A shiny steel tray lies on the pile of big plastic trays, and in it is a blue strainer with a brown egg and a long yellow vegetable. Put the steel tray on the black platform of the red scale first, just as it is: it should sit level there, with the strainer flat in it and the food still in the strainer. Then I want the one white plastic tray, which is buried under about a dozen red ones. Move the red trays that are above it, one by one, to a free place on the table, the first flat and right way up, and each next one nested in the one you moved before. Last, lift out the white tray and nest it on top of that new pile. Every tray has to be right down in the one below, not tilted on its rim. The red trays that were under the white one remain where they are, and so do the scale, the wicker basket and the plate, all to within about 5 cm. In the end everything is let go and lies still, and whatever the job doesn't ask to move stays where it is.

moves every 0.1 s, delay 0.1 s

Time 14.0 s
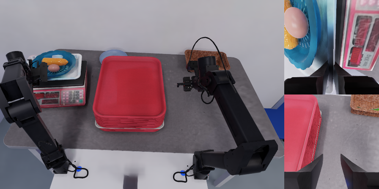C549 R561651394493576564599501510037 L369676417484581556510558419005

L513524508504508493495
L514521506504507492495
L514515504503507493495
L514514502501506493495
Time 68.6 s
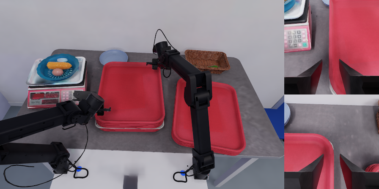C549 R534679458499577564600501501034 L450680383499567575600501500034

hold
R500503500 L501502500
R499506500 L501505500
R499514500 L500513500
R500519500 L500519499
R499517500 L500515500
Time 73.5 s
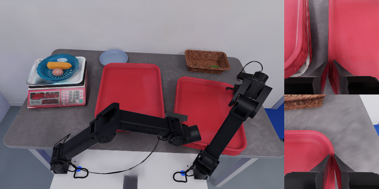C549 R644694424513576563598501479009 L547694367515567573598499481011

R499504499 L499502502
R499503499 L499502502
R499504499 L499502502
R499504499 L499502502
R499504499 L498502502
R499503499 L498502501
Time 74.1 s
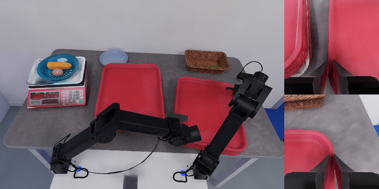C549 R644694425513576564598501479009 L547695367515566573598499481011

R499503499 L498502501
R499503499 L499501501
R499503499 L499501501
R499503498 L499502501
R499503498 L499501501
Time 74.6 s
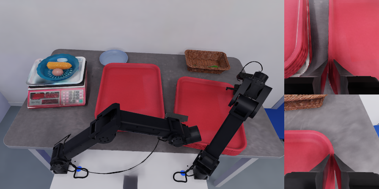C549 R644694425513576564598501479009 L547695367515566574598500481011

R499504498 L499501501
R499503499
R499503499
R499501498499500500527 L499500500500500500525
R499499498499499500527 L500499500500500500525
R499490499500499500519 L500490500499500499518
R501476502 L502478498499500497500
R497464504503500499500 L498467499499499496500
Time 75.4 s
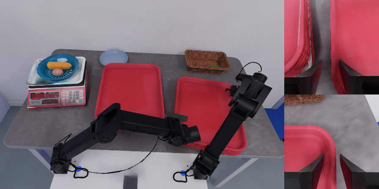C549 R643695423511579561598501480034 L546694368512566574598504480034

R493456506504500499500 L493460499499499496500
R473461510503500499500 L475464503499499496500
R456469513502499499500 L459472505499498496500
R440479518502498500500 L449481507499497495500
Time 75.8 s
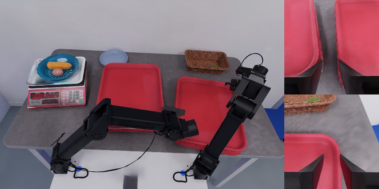C549 R633684426512578561598500482034 L535683370510566574598505482034

R433485521503498500500 L446487506499496494500
R434488523503498500500 L447492505499496494500
R435488526504498500500 L449494504499496494500
R435489525504497500500 L450495504499495494500
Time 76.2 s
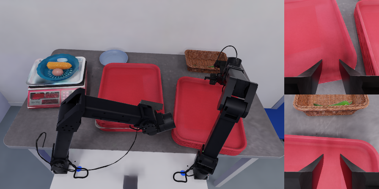C549 R608683434507579561599500488034 L514682373507566575599506486034

R435489525504497500500 L450495503499495494500
R435489526505497500500 L450496503499494494500
R435489527505498501500 L450496503499495494500
R434489526504498501500 L449497504499495494500
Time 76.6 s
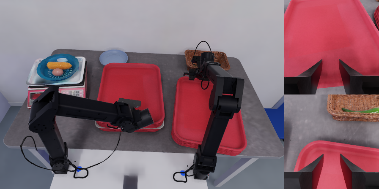C549 R577683444502579562600500497034 L489682376501566575600505495034

R434489525504498501500 L448497506500496495500
R434491523503499501500 L447498508500497495500
R434492522503500501500 L445498509500498495500
R441492519503501502500 L450497509500499495500
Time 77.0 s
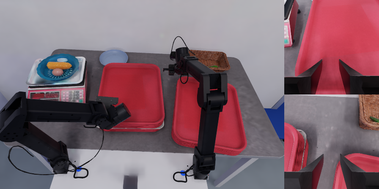C549 R553683452500578562600499502034 L467682379496566575600505501034

R448492515503502502500 L456497509500501495500
R468492512502503501500 L472497507500502495500
R480492508502503501500 L486496505501503495500
R495491506502503501500 L498495503501503495500
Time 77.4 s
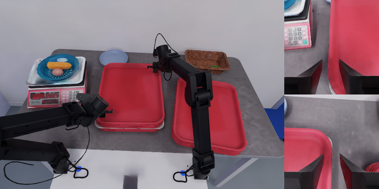C549 R533684456499578562600499502034 L449683382495567574600505503034

R500490505503502501500 L505495501502502495500
R502489505503501502500 L508495501502502494500
R502490505503501502500 L507494501502501494500
R501490505503501502500 L507494501502501494500
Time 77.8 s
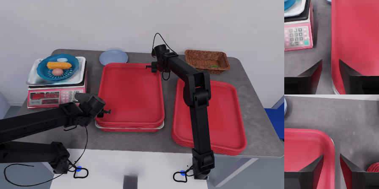C549 R533684457500578562600499502034 L448683382495567574600506501034

R501490504503501502500 L507494500502501494500
R501491504503501502500 L505495500501501495500
R500492503 L503498500
R499495501
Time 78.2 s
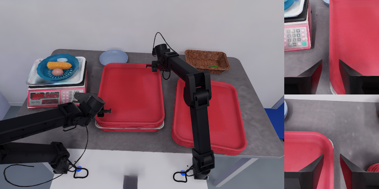C549 R534683457500577563600500501034 L450682382499566575600502500034

R499498500
hold
hold
hold
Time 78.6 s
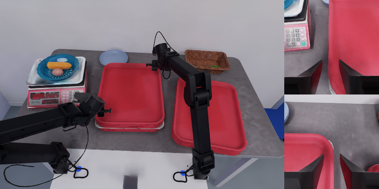C549 R533682458499577564600501500034 L450682383500566575600500500034

hold
R500504500 L500502500
R500506500 L500505500
R500512500 L499513500
R500517500 L500518500
R500516501 L501515501
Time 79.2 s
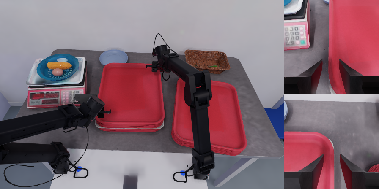C549 R534685457499577564600501500034 L450685382500566575600500500034

R499512501 L501509501
R499507501 L501504501
R500505501
R500504500
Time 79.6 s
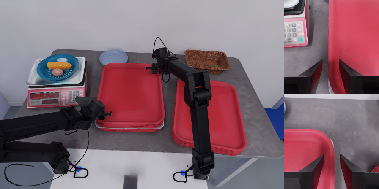C549 R533687458499576565600501500034 L450688383500566575600500500034

R500503500
R500503500
R500503500499500499465 L499501500500500501466
R500503500499500499465 L499500500500500501466
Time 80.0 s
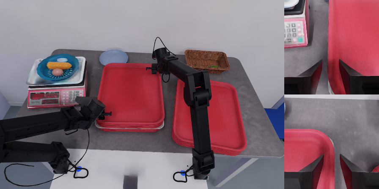C549 R533688458499576565600501500020 L450688383500566575600500500020

R500501500500500499480 L499500500500500501480
R501501500500500499488 L500500500500500500489
R501501500500500499488 L500500500500500500489
R501501500500500499488 L500500500500500500489
R501495500 L500494500
R501489499 L499488500
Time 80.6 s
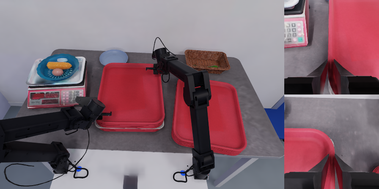C549 R533688458499577564600501500012 L450688383500566575600500500012

R504478499 L502478499
R507469500 L506471500
R522470497 L520474498
R535477493 L533481495
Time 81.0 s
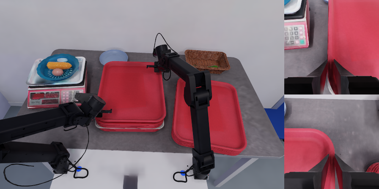C549 R537681457500577563600501500012 L453681382500567574600500500012

R550486489501502500490 L546489492501501500490
R556490487 L551491492
R560491485502502500490 L553493493502502500490
R560491485503502500490 L551494494503502500490
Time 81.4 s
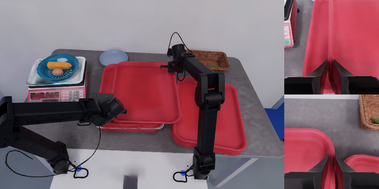C549 R559680450503579562600499496012 L473679378503568573600500497012

R559492485504503501490 L549495495503502500490
R559493485504503501490 L549496496503503500490
R559492485503503500490 L550496496503503500490
R560492485504503500490 L550496497503503500490
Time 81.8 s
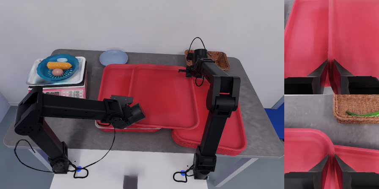C549 R580680443506579561600500491012 L491679375506568573600500492012

R560492484504503500490 L550496497503503500490
R560493484503503500490 L550496497503503500490
R560492485503503500490 L551497496503503500490
R560493484503503500490 L552497495503503500490
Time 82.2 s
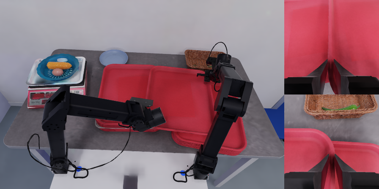C549 R608680434510578561599500485012 L514679373511568573599500485012

R561496484503502500490 L553499494503502500490
R560498485503502500490 L554501494502502500490
R557500487 L552503493
R553501489 L550505493503500500490
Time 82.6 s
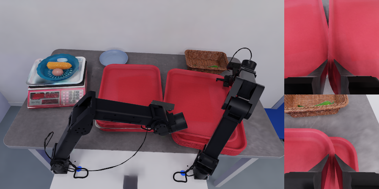C549 R633682426513578561598500480012 L536681369514568572598500481012

R536508494 L536512494
R522514498 L522518497
R508516503503498500490 L508519501503499501490
R501516503503499500490 L502519502503499501490
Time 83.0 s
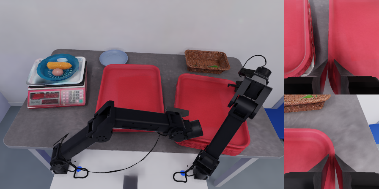C549 R644690423513578561598500479012 L547688367515568572598500480012

R499510504503499499490 L500515503503499500490
R500505504503499499490 L501511503503499500490
R500501503 L501506502
L500503502
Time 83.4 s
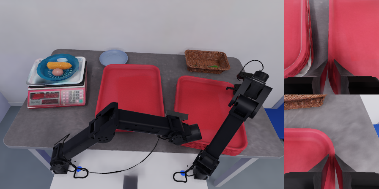C549 R643693424512577563598501480012 L547692367515567573598500481012

hold
hold
hold
hold
R500499500500500500523 L500500501501500500524
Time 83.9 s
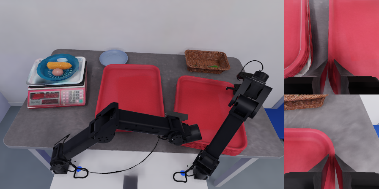C549 R643693424512577563598501480012 L547693367515567573598500481012

R500499500500500500523 L499498501501500500524
R499491500500500500517 L499491501501500501518
R499482500 L499484500
R495472501 L494476500
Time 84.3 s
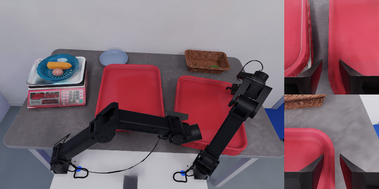C549 R643692424513577562598500480034 L547691368515566574598500481034

R490467502 L488472500
R471476506 L472477504
R455486510500499501500 L456488508499499500500
R440494515500498502500 L446495509499497500500
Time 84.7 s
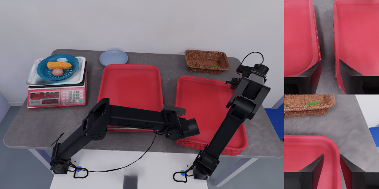C549 R634682426513577563598499481034 L536682369513565575598502481034

R433495520501497502500 L443497508499496499500
R433495521501498501500 L443498506499496498500
R433496522501497500500 L443500506499496498500
R432498522501497500500 L445501505499495498500
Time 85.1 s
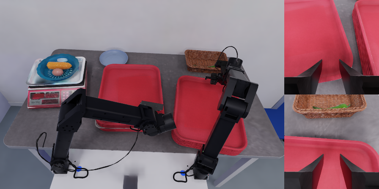C549 R606682435508577563599499489034 L513682373508565575599502487034

R433498522501497501500 L446501504499495498500
R433498522501497501500 L445501505499495498500
R434498523501497501500 L445501505499495498500
R433498522501498501500 L445502505498496499500
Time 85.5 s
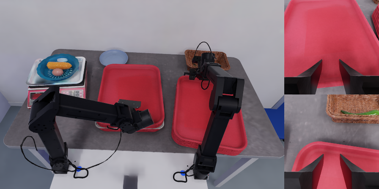C549 R578683445502577564600500496034 L490682376503565576600501495034

R433499521500498501500 L444503505498496499500
R432500519500499501500 L442503507498497499500
R433501518500499500500 L441503508
R440501515 L446502509499500499500
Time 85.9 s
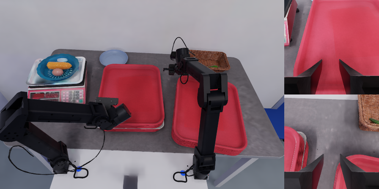C549 R550683454499576565600500502034 L465683380497565576600502502034

R449501512 L452503509
R468500508 L468502506499503499500
R481501504 L482501503499504498500
R495500502 L495500501499504498500
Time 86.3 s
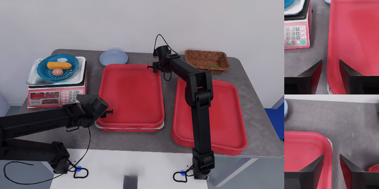C549 R534684457499576565600500502034 L450684383496565576600502503034

L502500499499503498500
R502498501 L504500499499502498500
R502498501 L504500499
R502499501 L504500499
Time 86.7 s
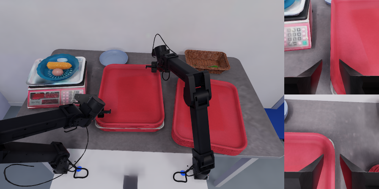C549 R533684458500576564600500501034 L449684383497566575600503502034

L504499499499501497500
L503499499
L502499500
hold
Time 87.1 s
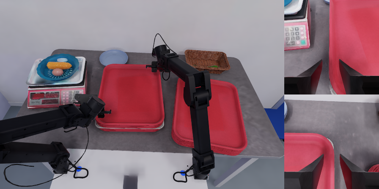C549 R533684458500577564600500500034 L450684383499566575600501500034

hold
hold
hold
hold
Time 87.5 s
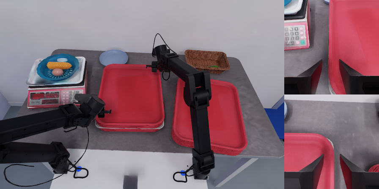C549 R533684458500577564600500500034 L450684383499566575600500501034

R500503500 L500503500
R500506500 L500506500
R500513500 L500513500
R500519500 L500518499
R500516501 L500515500
R500510502 L501510500
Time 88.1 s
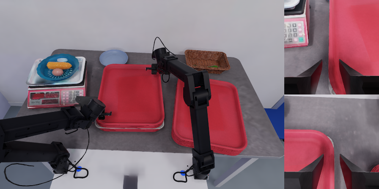C549 R534689457500577564600499500034 L450689382499567574600501501034

R499503502 L501505501
L500503500
hold
L500502499
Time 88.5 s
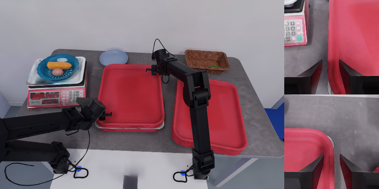C549 R534690458500577564600500500034 L450690383499566575600500501034

hold
R500501499500500501466 L500502499500500501465
R500501499500500501466 L500501500500500501465
R499499500500500501481 L499500500501500500480
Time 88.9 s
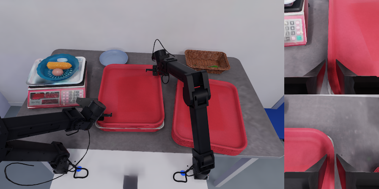C549 R533691458500577564600500500017 L450691383499567575600500501016

R500499500500500500487 L499500500501500500489
R500499500500500500487 L500500500500500500489
R500499500500500500487 L499500500500500501489
R500493499 L499494500
